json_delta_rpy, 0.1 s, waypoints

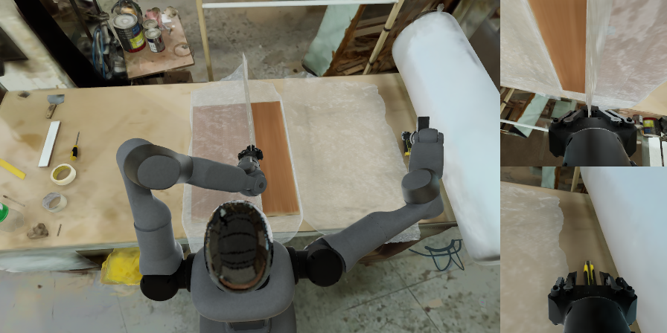R 603 -815 108, 61 -34 -72, -22 -94 26, 46. L 493 -58 240, 81 -9 -57, -2 98 -19, 6. Camera -144 -11 1209, 49 -3 -87, -6 -100 0

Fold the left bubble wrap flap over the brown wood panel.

{"right": {"position": {"x": 0.4, "y": 0.1, "z": 0.6}, "rotation": {"roll": 0.3, "pitch": -0.3, "yaw": 0.1}}, "left": {"position": {"x": -0.4, "y": -27.2, "z": -44.9}, "rotation": {"roll": 3.0, "pitch": 0.0, "yaw": 0.0}, "grip": 0.00}}
